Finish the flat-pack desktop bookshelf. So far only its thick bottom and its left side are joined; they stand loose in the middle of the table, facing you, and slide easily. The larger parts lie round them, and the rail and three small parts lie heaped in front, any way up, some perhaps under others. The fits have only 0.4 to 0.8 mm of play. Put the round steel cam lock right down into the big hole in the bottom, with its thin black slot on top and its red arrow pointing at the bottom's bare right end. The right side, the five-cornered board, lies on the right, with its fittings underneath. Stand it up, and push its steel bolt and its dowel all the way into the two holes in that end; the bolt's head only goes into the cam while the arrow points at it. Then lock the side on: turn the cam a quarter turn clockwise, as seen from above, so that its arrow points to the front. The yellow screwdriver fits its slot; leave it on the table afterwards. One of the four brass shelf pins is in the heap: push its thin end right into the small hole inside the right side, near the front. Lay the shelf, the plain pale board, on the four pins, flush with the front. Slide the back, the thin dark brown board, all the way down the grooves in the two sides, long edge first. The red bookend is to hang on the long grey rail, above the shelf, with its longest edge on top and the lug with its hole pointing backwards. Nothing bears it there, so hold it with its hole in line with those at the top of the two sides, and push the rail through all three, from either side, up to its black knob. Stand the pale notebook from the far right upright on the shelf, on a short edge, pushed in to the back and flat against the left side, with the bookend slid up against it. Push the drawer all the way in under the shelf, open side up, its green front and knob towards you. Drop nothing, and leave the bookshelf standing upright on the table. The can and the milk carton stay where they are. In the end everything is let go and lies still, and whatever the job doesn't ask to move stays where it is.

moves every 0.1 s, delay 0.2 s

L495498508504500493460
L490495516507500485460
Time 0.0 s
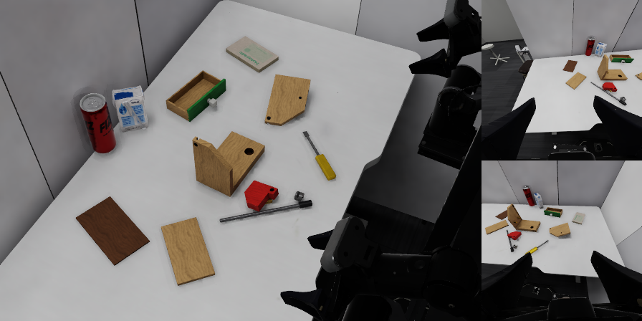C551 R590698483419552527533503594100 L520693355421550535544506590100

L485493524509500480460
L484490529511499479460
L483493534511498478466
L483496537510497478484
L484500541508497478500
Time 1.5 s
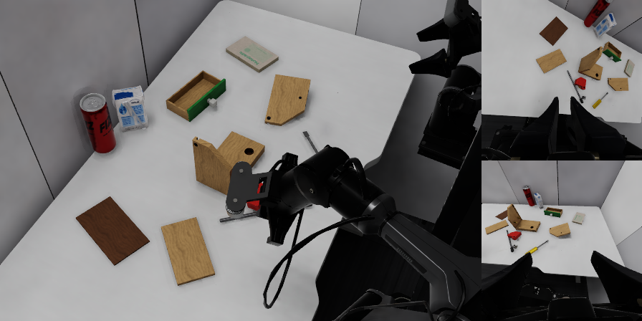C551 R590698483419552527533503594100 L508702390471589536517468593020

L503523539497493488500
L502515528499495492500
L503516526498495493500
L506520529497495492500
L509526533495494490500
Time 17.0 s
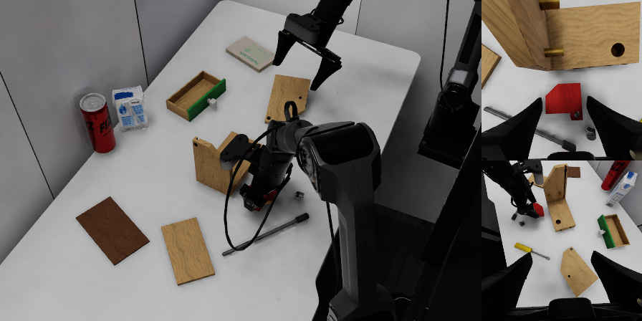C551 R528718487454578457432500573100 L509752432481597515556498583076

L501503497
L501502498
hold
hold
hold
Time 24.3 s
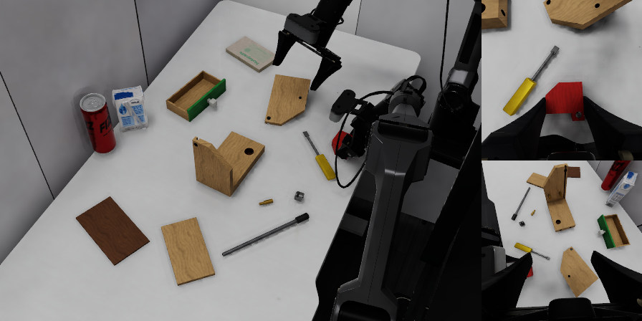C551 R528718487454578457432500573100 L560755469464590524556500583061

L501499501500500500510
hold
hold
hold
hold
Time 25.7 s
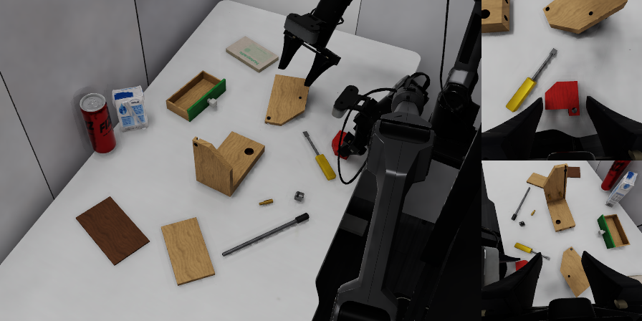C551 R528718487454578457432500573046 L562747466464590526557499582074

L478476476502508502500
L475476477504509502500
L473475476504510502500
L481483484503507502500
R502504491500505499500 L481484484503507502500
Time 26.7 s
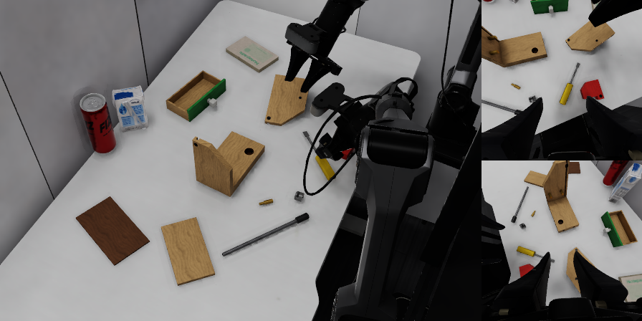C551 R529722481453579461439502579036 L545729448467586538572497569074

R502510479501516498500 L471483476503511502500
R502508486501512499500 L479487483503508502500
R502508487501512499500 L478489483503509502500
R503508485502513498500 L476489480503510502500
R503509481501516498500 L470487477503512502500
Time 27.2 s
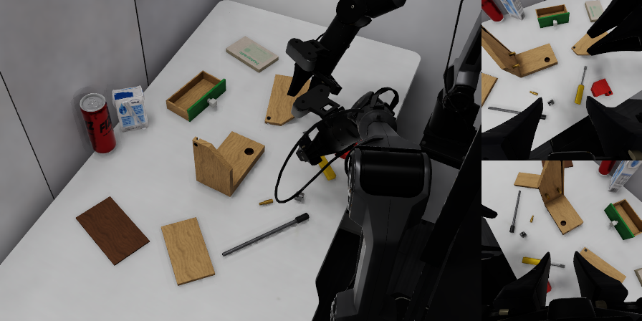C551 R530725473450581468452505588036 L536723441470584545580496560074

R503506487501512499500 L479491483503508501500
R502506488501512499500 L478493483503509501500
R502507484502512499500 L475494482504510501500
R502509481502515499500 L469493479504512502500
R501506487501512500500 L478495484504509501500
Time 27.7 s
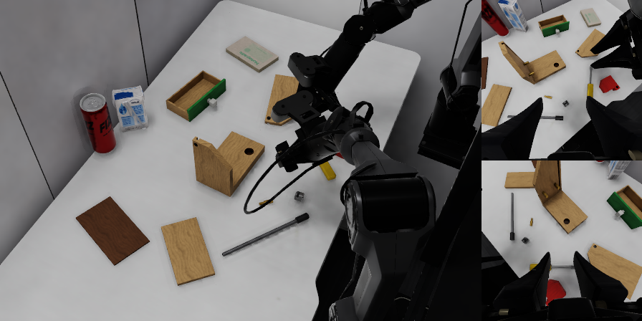C551 R531729465450583478468506595036 L524718433474581552588497548074

R501507487501512500500 L477497485504509501500
R501509483501511499500 L474498485504510501500
R501507487500509499500 L479498488504508501500
R501507487500510499500 L479498488505508501500
R500504491500506501500 L485498492504505501500
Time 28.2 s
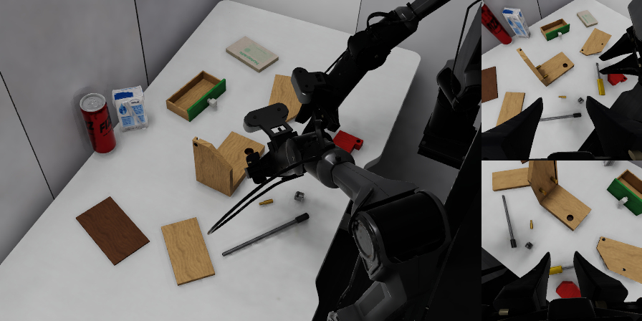C551 R532732458450586489485504599036 L512717425482579558594497534074

R499503492500505501500 L488499493503504501500
R500505488501506500500 L482502488503506501500
R502508481500510498500 L474505481503509501500
R502510478500513498500 L468507478504512501500
R501506485501510499500 L479507485503510500500
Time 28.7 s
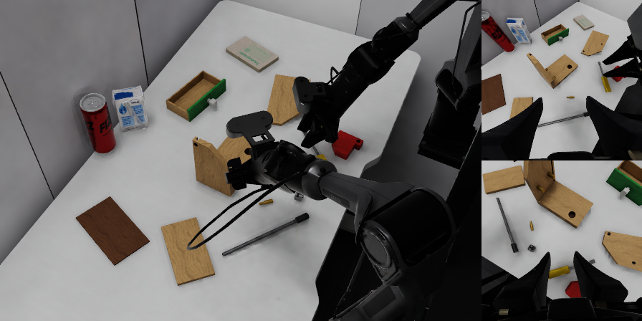C551 R533735454450587494495504600036 L504716421484576563596499526074

R501506484501511499500 L482507482504511500500
R501507481501511498500 L481506477504512500500
R502509478500514498500 L478505471505515500500
R501506485501510499500 L486503481504511499500
R502507484501512498500 L495501492503506499500
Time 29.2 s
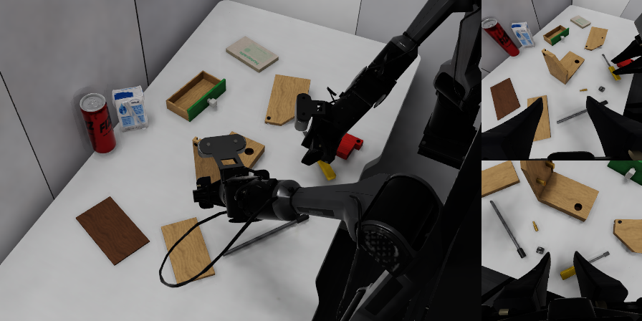C551 R534739444453588503514504599036 L492718409493573568600501509074

R502508482502512498500 L501500500502502498500
R503509480501513498500 L501501502502500497500
R502506486500510499500 L501501502502500497500
R502505490501509499500 L501501502502500497500
R502504490501508499500
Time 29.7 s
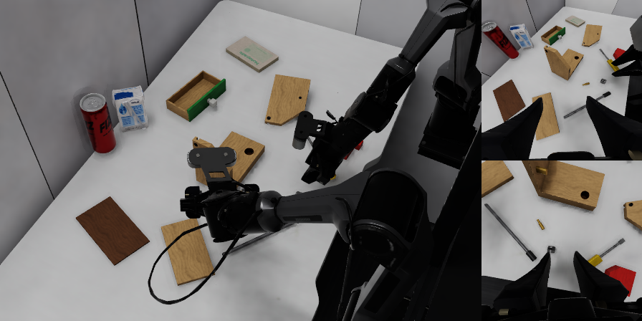C551 R534742437457589510528503596036 L491718408495572569600501505074

R502505490501508498500
R502504491500507499500
R502504493500506499500
R503503493500506499500
R502503493500506499500
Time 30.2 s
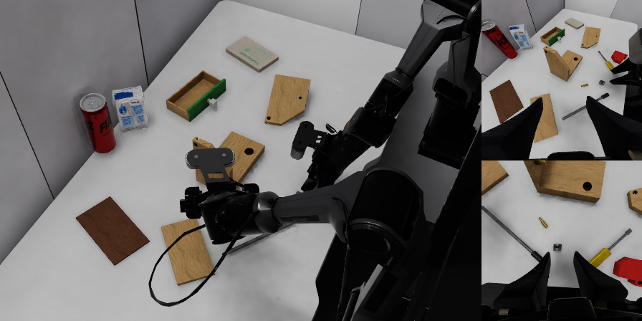C551 R535744433460590515537501593036 L491718408497571570600499506074

R502503494501506499500
R502502497501504499500
R502500499
hold
hold
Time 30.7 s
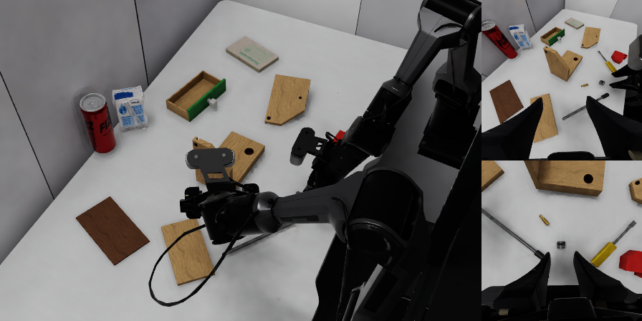C551 R535745431462591517541500591036 L491718408497571570600499506074

hold
hold
R497507502
R494513503500501501500
R492516503
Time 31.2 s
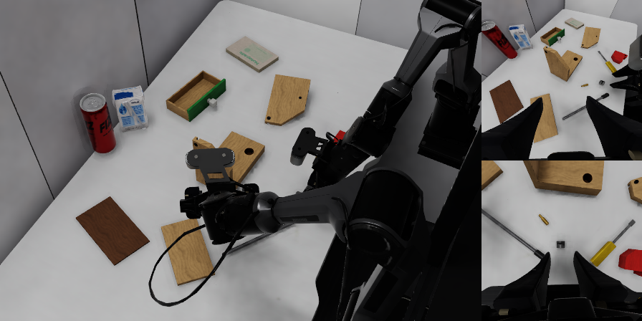C551 R535745431462591518542499591036 L491718408497571570600499506074

R491514503
R491512502
R493511502
R494510503
R495507502
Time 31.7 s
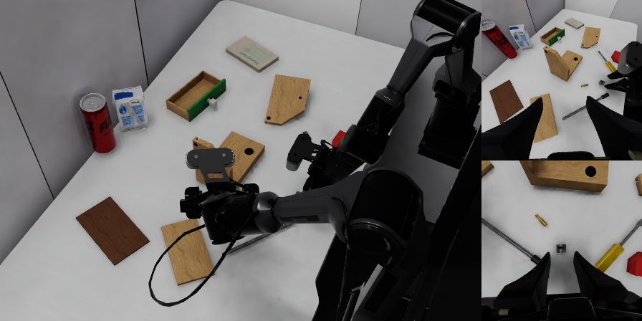C551 R533751432462591519543499590036 L491718408497571570600499506074

R495507502
R495508502
R495508502
R496505502
R497503501
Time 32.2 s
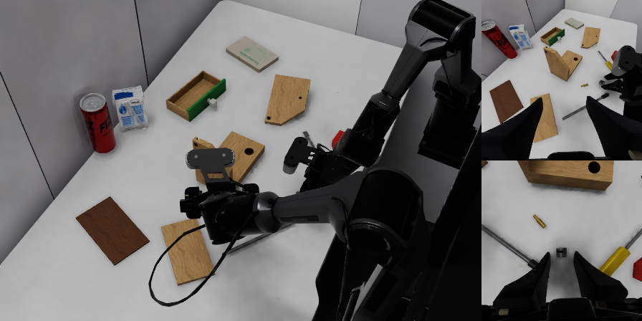C551 R532754432462591519543499590036 L491718408497571570600499506074

R498501501
R498501501
R498501501
R498501501
hold
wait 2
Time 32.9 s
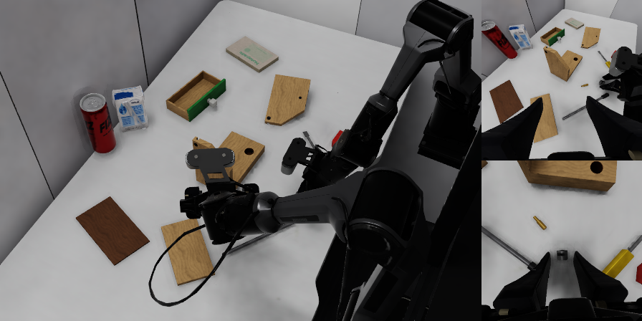C551 R531754432461590518542500591036 L491718408497571570600499506074

hold
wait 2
R500500500500501500494
R500500500500501500494
R500500499500500500488
R500500500500500500488
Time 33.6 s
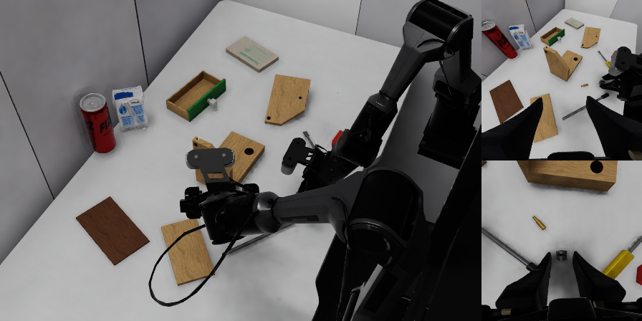C551 R531754433461590518542500591030 L491718408497571570600499506074

R500500499500500500488
R500500499500500500489
R500500500500500500494
R500500500500500500494
R500500500500500500494
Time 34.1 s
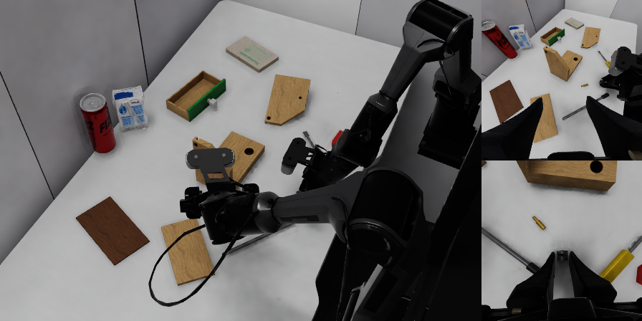C551 R531754433461590518543500591020 L491718408497571570600499506074

R500500500500500500504
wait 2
R502490499
R503481498
R503479501495504497500
R502481503490509494500
R502485504486512492500
R502487507485515491500
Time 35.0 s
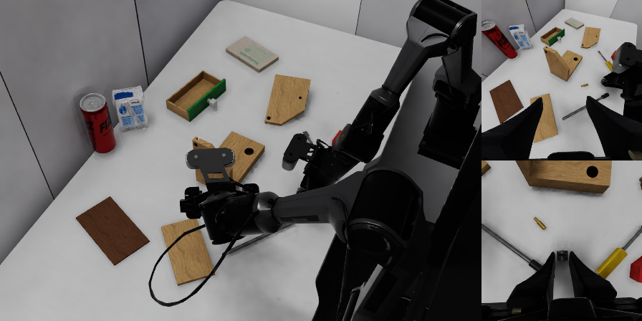C551 R532750433464592515545503589020 L491718408497571570600499506074

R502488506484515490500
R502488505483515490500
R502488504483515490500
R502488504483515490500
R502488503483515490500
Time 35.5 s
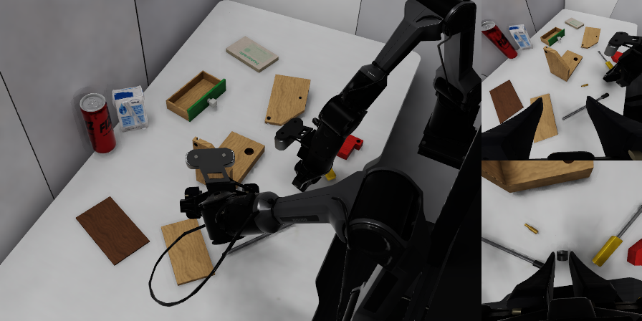C551 R533748436480598501565512575020 L491718408497571570600499506074

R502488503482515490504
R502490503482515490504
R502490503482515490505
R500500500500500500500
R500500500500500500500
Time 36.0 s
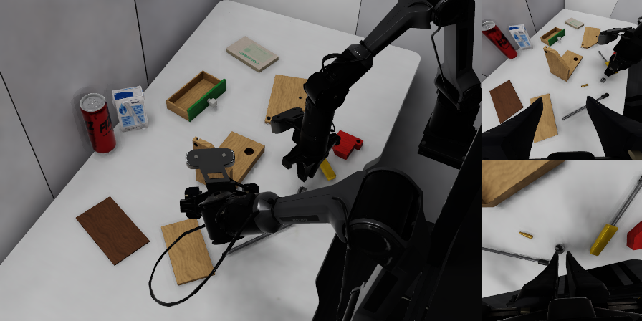C551 R534746439493598482582515555007 L491718408497571570600499506074

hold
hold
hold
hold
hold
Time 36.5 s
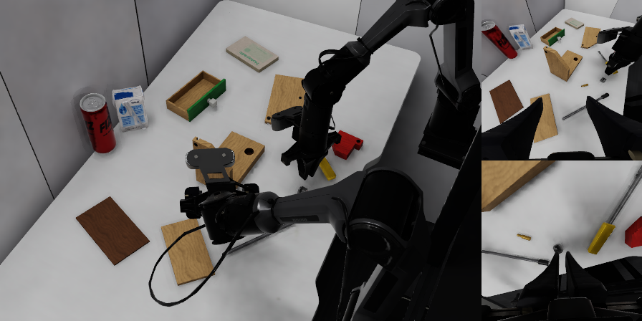C551 R535746440494598483582515555007 L491718408497571570600499506074

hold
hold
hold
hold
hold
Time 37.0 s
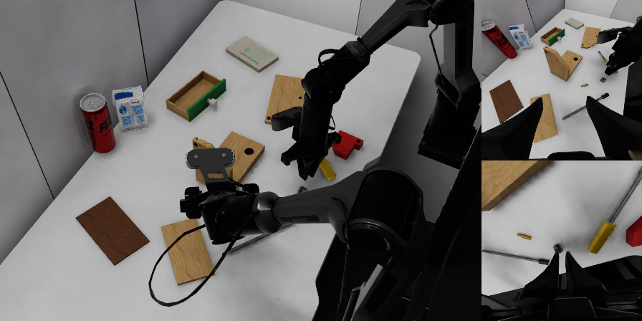C551 R535746439494598482582515555007 L491718408497571570600499506074

hold
R501492497506496503529
R502484494511492506529
R503484493515490509515
R503487494517489510500
R502496494518489510500
R502502495518490510500
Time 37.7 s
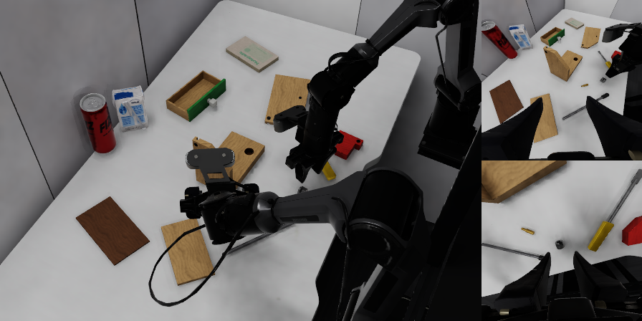C551 R535743437487599494575513564035 L491718408497571570600499506074

R501502497512493507500
R502506499511494505500
R503508499511494504500
R504510499513493505500
R504508500510495504500
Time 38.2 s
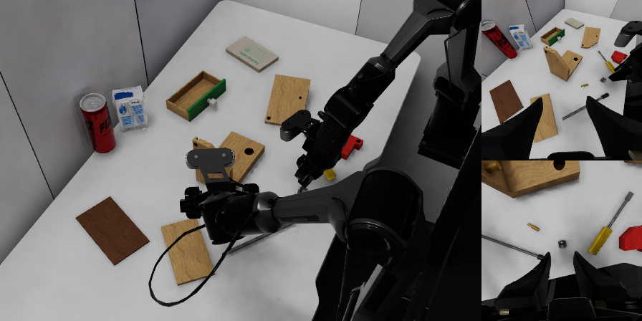C551 R535743434477597508566509574035 L491718408497571570600499506074

R504507500512494505500
R504506500514493506500
R504505500513493505500
R503503502509496503500
R502502503505499501500
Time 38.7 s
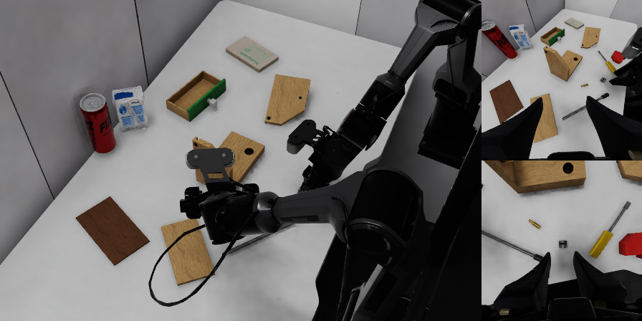C551 R536745433468592520558503581035 L491718408497571570600499506074

R502502504503499500500
R501502503
R501502503
R501502502
R501502502
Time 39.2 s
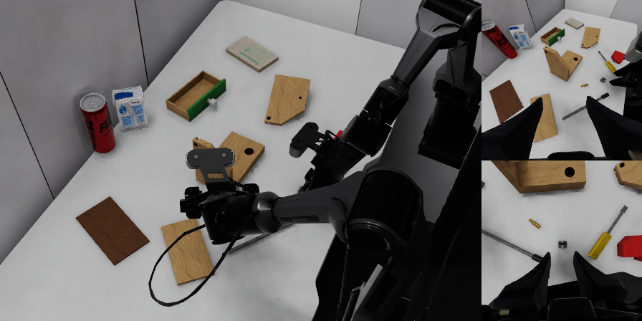C551 R536745433467592522558501582035 L491718408497571570600499506074

hold
hold
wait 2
R498508502501501501500
R495514503502502502500
R494516503502502503500
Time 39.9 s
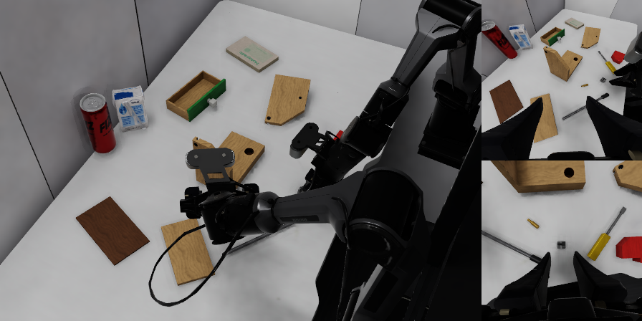C551 R536746434467591523557500582035 L491718408497571570600499506074

R493514501
R493511500
R494510499
R494509499
R495506500
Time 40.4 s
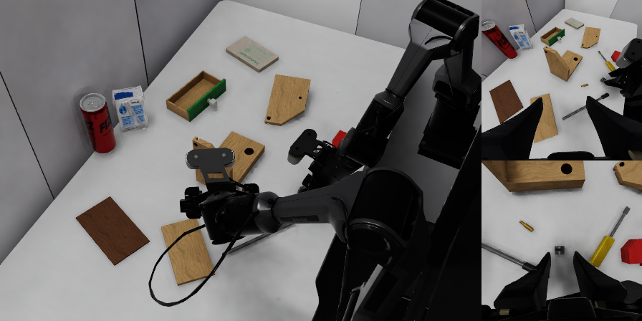C551 R535751435465590527558498581035 L491718408497571570600499506074

R495506500
R495507500
R495508500
R496505500
R497502499
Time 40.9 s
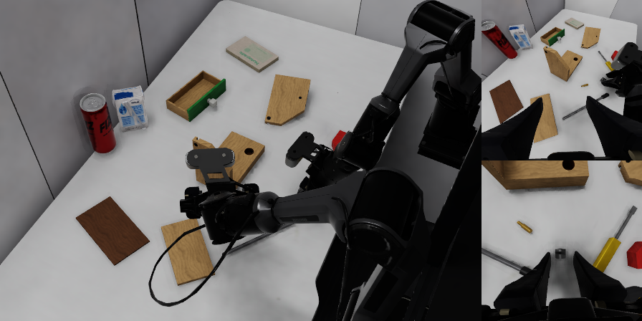C551 R534754436465590527558498581035 L491718408497571570600499506074

R497501499
R497501498
R497501498
R498500499
hold
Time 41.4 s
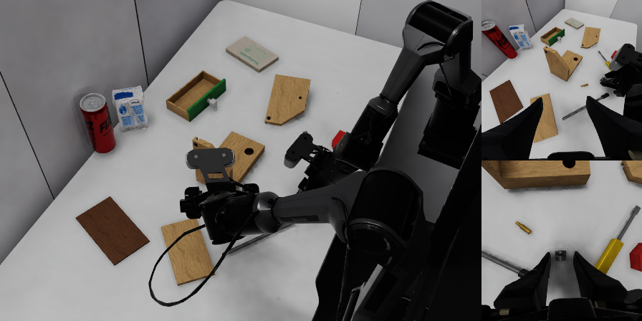C551 R534755436465590526558499581035 L491718408497571570600499506074

hold
hold
hold
R500500500500500500492
R500500500500500500492
R500500499500500500485
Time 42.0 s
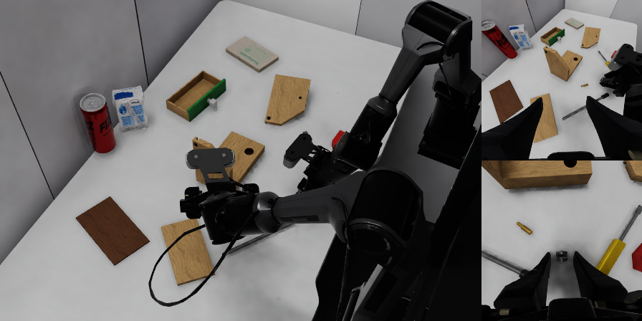C551 R533755436465590526558500581031 L491718408497571570600499506074

R500500500500500500485
R500500500500500500487
R500500500500500500489
R500500500500500500492
R500500500500500500492
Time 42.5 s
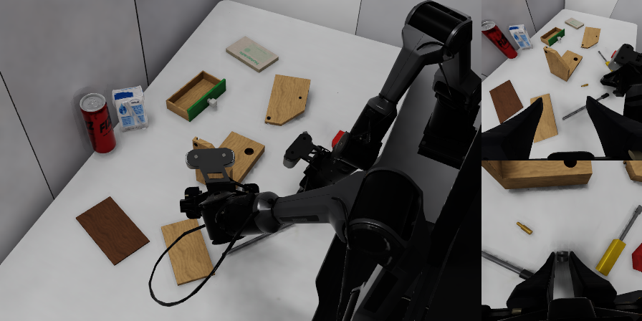C551 R533755436465590526558500581020 L491718408497571570600499506074

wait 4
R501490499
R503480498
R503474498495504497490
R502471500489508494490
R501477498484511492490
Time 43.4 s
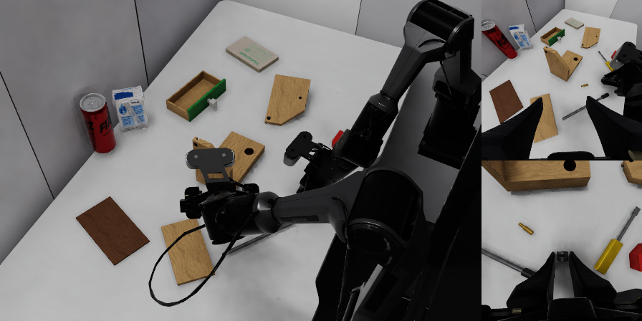C551 R533750436466591523560501580020 L491718408497571570600499506074

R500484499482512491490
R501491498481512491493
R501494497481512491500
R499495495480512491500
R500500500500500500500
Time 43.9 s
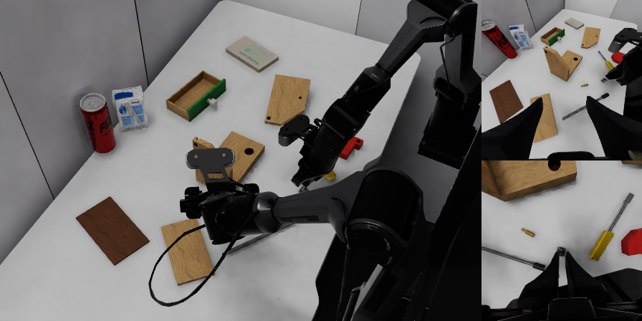C551 R535747437483598506574509566005 L491718408497571570600499506074

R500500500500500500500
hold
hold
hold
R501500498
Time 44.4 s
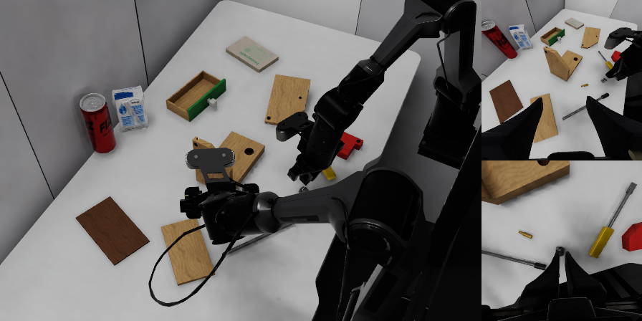C551 R534747437484599505575509565005 L491718408497571570600499506074

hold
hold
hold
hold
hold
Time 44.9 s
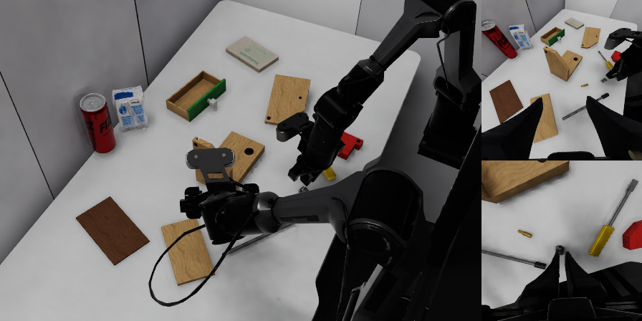C551 R535747437484599504576509565005 L491718408497571570600499506074

R501493496507503502531
R503486493514506503531
R503491493515507504516
R503499497513505503500
R501506499510504502500
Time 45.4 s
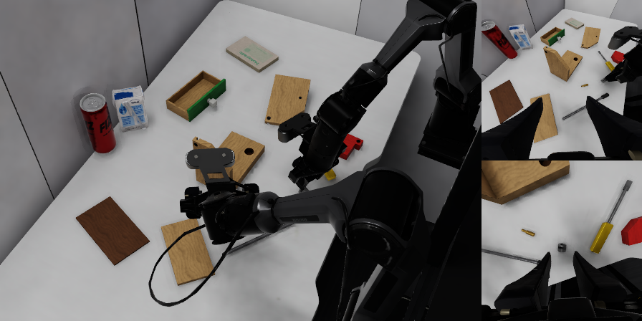C551 R535744434482597513578506562035 L491718408497571570600499506074

R500507500509503502500
R500506499508503502500
R500506499508503502500
R500504499506502501500
R500501500505501501500
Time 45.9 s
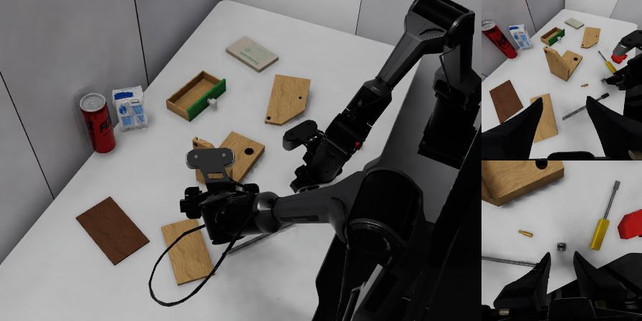C551 R536747433480595524581502559035 L491718408497571570600499506074

R500499501503500501500
R499499502
R499499502
hold
hold
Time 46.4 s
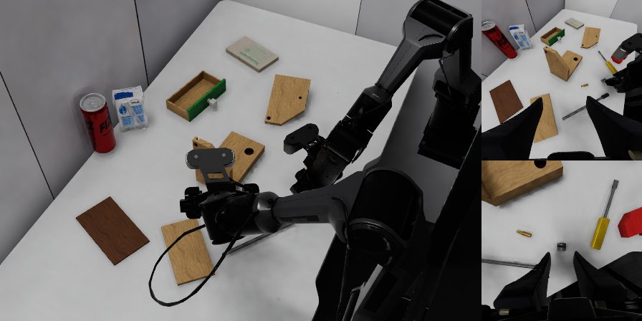C551 R536748433480594526581501558035 L491718408497571570600499506074

hold
hold
hold
hold
R499507501500502500500
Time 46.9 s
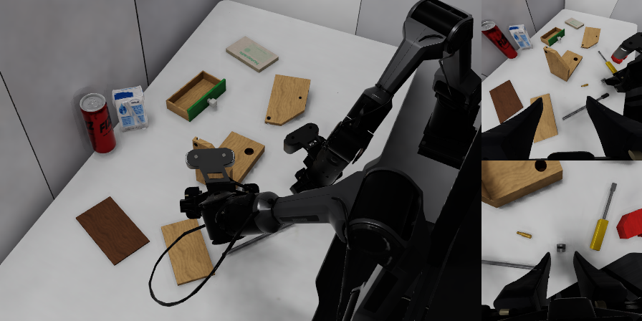C551 R536747434480594528581500559035 L491718408497571570600499506074

R497512503
R496515504499503499500
R496514503
R495512502
R496511502
R497510502498502501500
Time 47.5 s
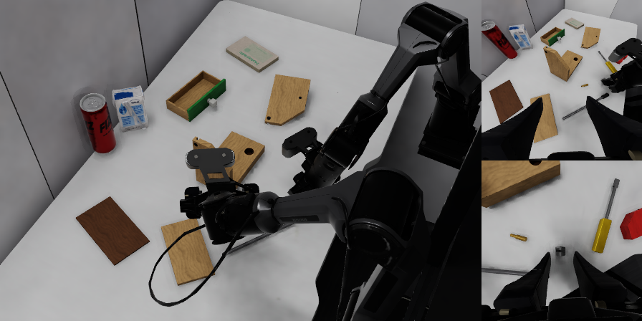C551 R535752435482594529582499557035 L491718408497571570600499506074

R498508502
R498508503
R498510503
R499508503
R500506502
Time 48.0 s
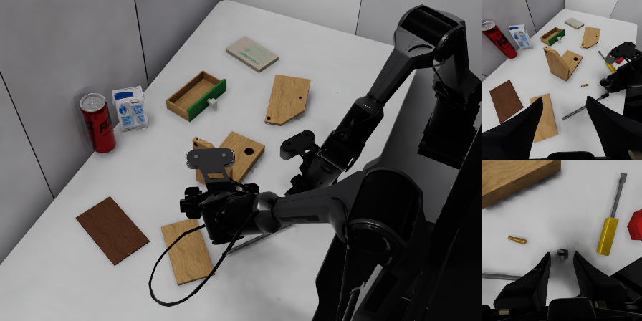C551 R534754435481594528583500555035 L491718408497571570600499506074

R500504502
R500503502
R500503502
R501503502
R501502501
R500501501
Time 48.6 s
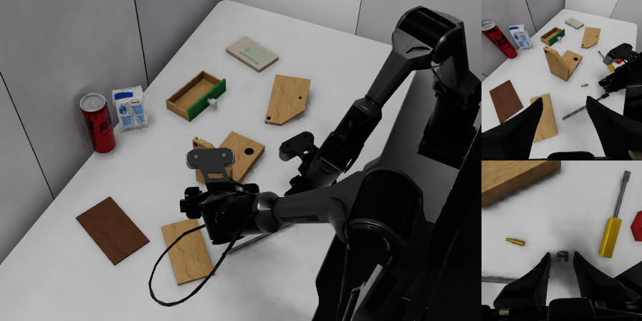C551 R534756435481594528583500555035 L491718408497571570600499506074

hold
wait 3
R500501500
R500503500
R500503500
R500502500
